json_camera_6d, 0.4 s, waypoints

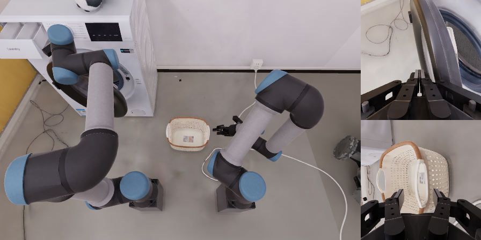R 246 78 1292, -73 11 67, 65 44 62, 47. L -512 -224 921, -34 25 91, 53 -74 40, 1. Camera 1373, -1 -48 -87
{"right": {"position": [0.246, 0.078, 1.292], "rotation": [0.228, -0.890, 0.395, 0.645, 0.442, 0.623], "gripper": 0.047}, "left": {"position": [-0.512, -0.224, 0.921], "rotation": [-0.774, -0.621, -0.124, 0.532, -0.744, 0.404], "gripper": 0.001}}

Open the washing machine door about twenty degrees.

{"right": {"position": [0.246, 0.078, 1.292], "rotation": [0.227, -0.890, 0.396, 0.645, 0.442, 0.624], "gripper": 0.046}, "left": {"position": [-0.515, -0.222, 0.897], "rotation": [-0.772, -0.624, -0.122, 0.537, -0.742, 0.402], "gripper": 0.000}}
